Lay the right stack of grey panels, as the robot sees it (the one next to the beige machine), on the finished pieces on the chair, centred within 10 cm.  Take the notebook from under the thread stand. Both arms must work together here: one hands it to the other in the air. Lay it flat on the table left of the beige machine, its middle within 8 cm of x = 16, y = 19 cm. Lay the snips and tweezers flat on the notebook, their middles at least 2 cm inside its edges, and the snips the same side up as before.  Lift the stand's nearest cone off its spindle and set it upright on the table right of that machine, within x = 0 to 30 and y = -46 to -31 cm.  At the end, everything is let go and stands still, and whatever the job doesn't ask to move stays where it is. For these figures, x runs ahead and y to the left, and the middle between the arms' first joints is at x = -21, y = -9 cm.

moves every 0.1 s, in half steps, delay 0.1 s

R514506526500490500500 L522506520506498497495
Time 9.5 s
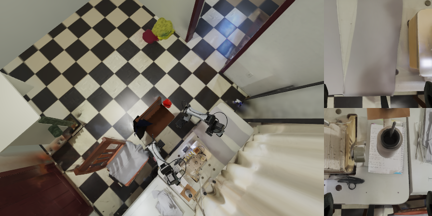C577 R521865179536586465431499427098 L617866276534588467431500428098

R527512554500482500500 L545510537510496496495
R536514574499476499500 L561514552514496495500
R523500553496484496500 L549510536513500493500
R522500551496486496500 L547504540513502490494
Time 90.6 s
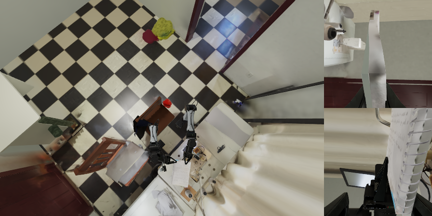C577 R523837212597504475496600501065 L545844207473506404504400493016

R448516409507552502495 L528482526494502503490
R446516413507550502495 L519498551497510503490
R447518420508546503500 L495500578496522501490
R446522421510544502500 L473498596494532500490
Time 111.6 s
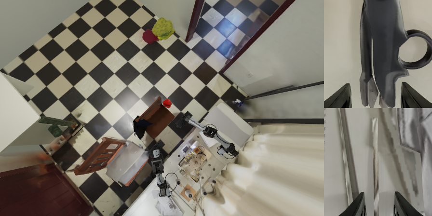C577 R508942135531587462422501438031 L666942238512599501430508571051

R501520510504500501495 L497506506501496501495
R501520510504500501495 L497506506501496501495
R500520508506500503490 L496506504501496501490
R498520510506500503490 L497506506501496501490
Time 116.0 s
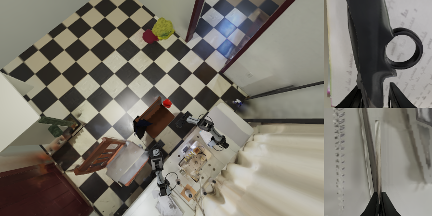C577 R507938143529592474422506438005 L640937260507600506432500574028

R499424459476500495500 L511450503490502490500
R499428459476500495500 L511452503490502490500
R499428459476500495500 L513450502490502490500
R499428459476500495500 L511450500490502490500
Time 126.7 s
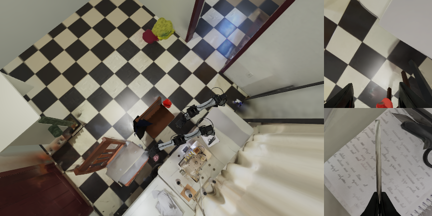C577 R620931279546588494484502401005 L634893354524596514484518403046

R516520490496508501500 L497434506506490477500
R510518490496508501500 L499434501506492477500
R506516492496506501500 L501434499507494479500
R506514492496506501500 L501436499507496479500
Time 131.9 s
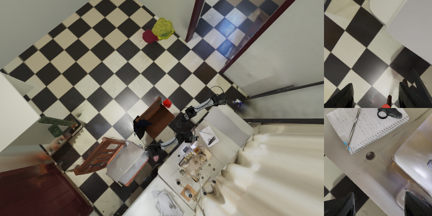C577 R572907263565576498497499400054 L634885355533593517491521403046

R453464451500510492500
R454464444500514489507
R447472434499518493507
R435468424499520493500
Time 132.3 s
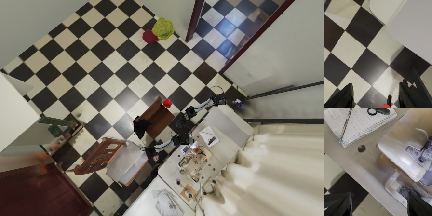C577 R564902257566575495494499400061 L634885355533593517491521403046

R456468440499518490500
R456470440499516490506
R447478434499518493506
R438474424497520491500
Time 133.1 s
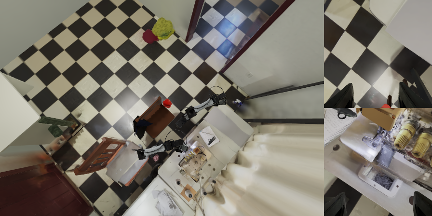C577 R549892240569571485478500402072 L634885355533593517491521403046

R454478447497512491500
R457482450497510494506
R451482444497510494506
R444478434497512494500
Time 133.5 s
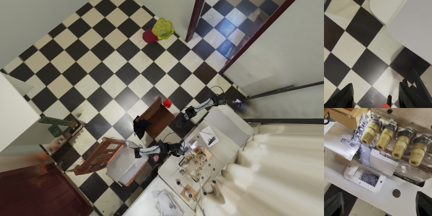C577 R541889229568569477468500405078 L634885355533593517491521403046

R461478460499504493500
R467480460499500493505
R467478451499500493505
R457470439496504490500
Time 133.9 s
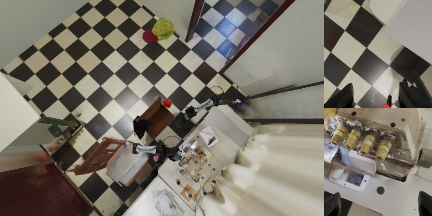C577 R534886219567568469458500409082 L634885355533593517491521403046

R471472470496494490500
R479470473495486489500
R479468459493486487500
R475466443490488484500
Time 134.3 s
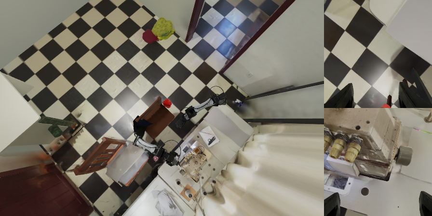C577 R528885208565567463450501413084 L634885355533593517491521403046

R492468474492480486500
R502470476489476486500
R501468460488478484500
R495466438486486483500
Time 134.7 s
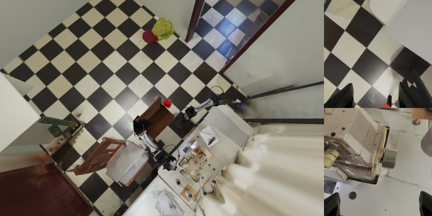C577 R524883198566565462449502414084 L634885355533593517491521403046

R502470462486482486500
R503468463486482486500
R499464450485486484500
R495464435483490483500
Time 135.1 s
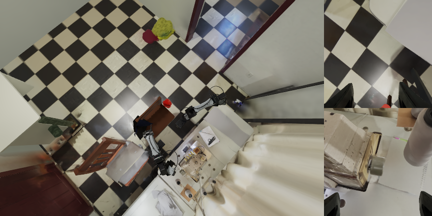C577 R522882187569562461449503414084 L634885355533593517491521403046

R498470455486490486500
R501470466485490487500
R500466469483490488500
R498464469483492488500
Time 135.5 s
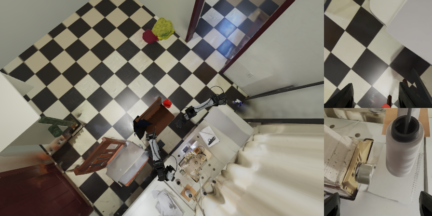C577 R521883177571559461449505414084 L634885355533593517491521403046

R498468475487494490500
R497468480487494490500
R499468484486494491500
R499468487486494491500
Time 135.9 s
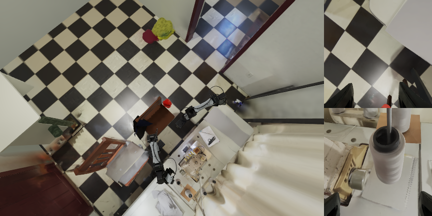C577 R521882171572557460449505414084 L634885355533593517491521403046

R499470487487494493500
R497470486487494493500
R497470486487496493500
R499470493487496493500
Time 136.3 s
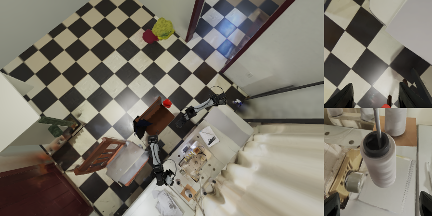C577 R520882168573556460449505414084 L634885355533593517491521403046

R499470499487496493500
R499470501489494494500
R500470503489496494500
R500472503489496494500
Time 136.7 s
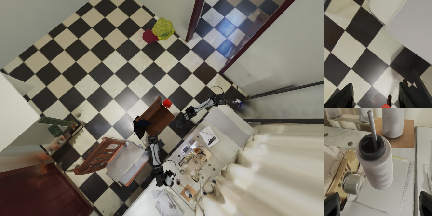C577 R520882167573555460449505414084 L634885355533593517491521403046

R500474506489496494500
R500476506490496496500
R500480506492496497500
R500488503493498498500
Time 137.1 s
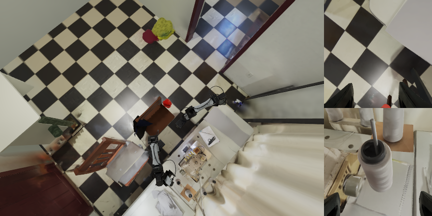C577 R520880167575552459450503413084 L634885355533593517491521403046

R499494501
hold
hold
R500504500
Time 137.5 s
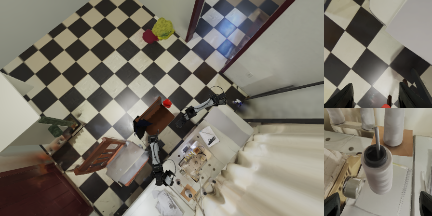C577 R520878167575551458451501413084 L634885355533593517491521403046

R500504500
hold
R500504500
R500504500
R500504500
R500504500
R500504500
R523518489
R547534477
R548550478510502502500
R547568477518506505500
R546566472515508504500
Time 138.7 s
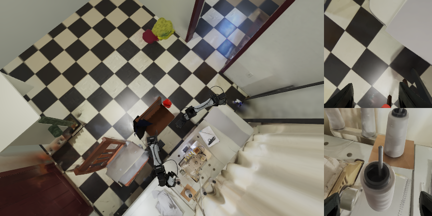C577 R527879164577547457453496412084 L634885355533593517491521403046

R546562472514506503500
R539562477515508504500
R521550485514508503500
R509538494513506504500
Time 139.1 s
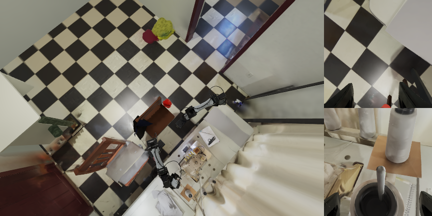C577 R535884159577548458453498412084 L634885355533593517491521403046

R499530499510506504495
R500526500508504503495
R501526501508502503490
R503526503508502503490
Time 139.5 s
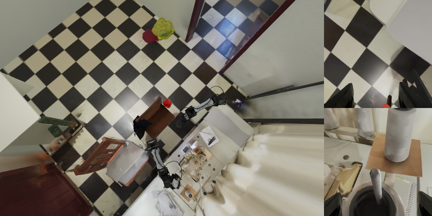C577 R535885159576549457451499413077 L634885355533593517491521403046

R501522501507502504490
R500514500504502501490
R500506500501502501490
R499504501501500501490
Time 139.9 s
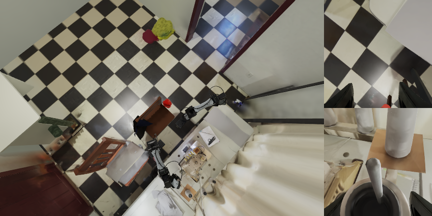C577 R535888159575551458451501413061 L634885355533593517491521403046

R500500500500500500490
R500500500500500500490
R500500500500500500490
R500500500500500500490
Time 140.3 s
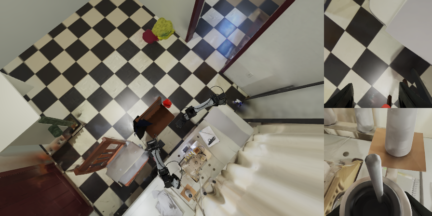C577 R535888159575551458450501413046 L634885355533593517491521403046

R500500500500500500490
R500500500500500500490
R500500500500500500495
R500500500500500500495
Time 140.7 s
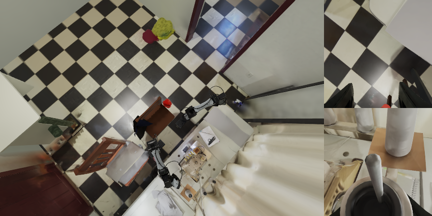C577 R535888159575551458450501413043 L634885355533593517491521403046

R500476500500500500495
R500450500500500500505
R501406499
R503366492492498497500
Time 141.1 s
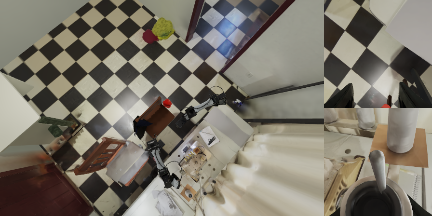C577 R535888160573555460450504414043 L634885355533593517491521403046

R507334487485498493500
R509328489485498493500
R506336492487498493500
R506340492487498493500
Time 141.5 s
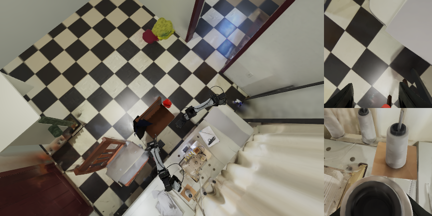C577 R535867160573556461450505414043 L634885355533593517491521403046

R499352501487498493500
R490362510487498493500
R470404529487498493500
R453442543487496493500
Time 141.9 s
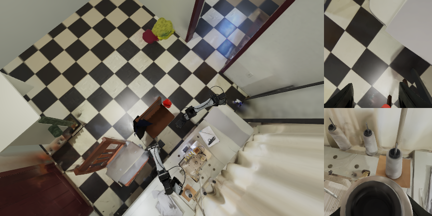C577 R534848160573556460450505414043 L634885355533593517491521403046

R438470557489496494500
R442490567486492494500
R449506569486490494500
R464512557489490494500
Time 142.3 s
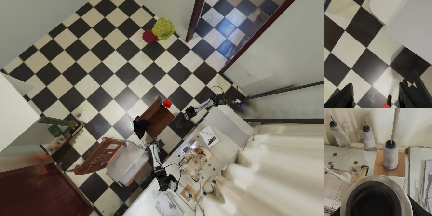C577 R524848167572555458447504415043 L634885355533593517491521403046

R481532538490490496500
R493548527492490497500
R497560520493490498500
R497562517494492497500
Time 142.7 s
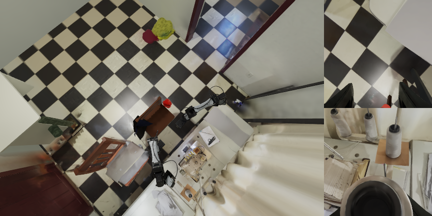C577 R520858172572555458448504415043 L634885355533593517491521403046

R498560513492492497500
R500560511492494497500
R503536511492494494500
R501538513493494496500
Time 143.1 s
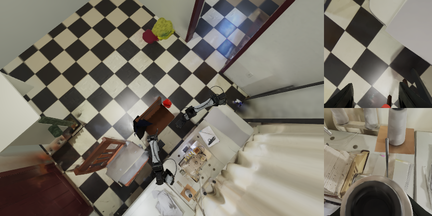C577 R520872172572556459449504414043 L634885355533593517491521403046

R501544510492494494500
R501560510493494496500
R503538509494494497500
R501538507494496497500
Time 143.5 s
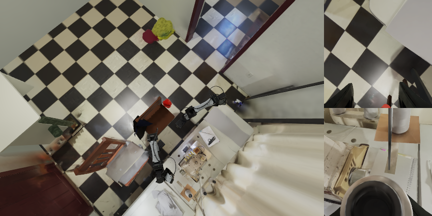C577 R520884173572556460449504414043 L634885355533593517491521403046

R501542504490496496500
R501564507494496497500
R501544507496496499500
R501542507496496499500
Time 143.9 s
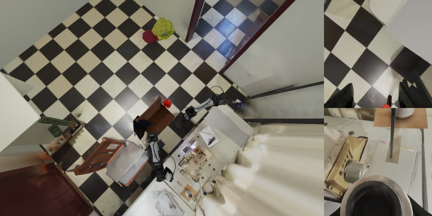C577 R520895173572556460449505414043 L634885355533593517491521403046

R501546501492496497500
R501566504496496499500
R501546504
R501548501
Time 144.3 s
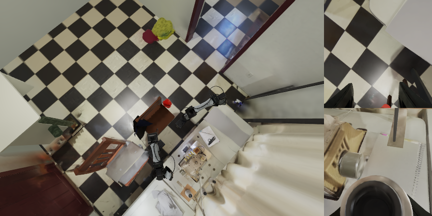C577 R519906174572556460449504414043 L634885355533593517491521403046

R501550499493496498500
R500560503
R500552506
R501538501
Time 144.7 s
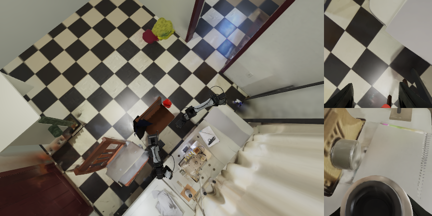C577 R519916174572556460449504414043 L634885355533593517491521403046

R503528500496496499500
R503522500
R501514499
R501508499494496500500
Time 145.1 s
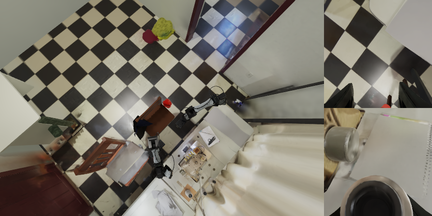C577 R519923174572557460449505414043 L634885355533593517491521403046

R501508499494496500500
R501508499493496498500
R500508497494496500500
R500510497496496499500
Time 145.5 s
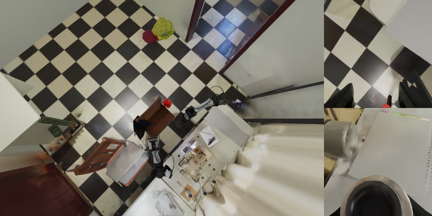C577 R519926174572557461449505414043 L634885355533593517491521403046

R501502496493496498500
R501498499493496498500
hold
hold
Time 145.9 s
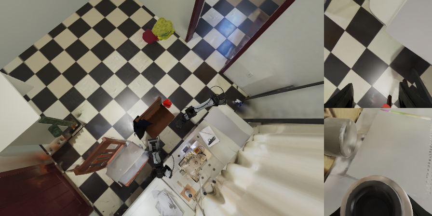C577 R520927174572556460450504414043 L634885355533593517491521403046

hold
hold
hold
hold
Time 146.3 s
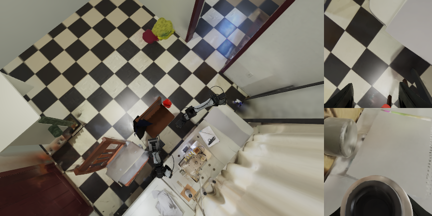C577 R520927174573556460450503413043 L634885355533593517491521403046

hold
hold
hold
R500498500501502499540
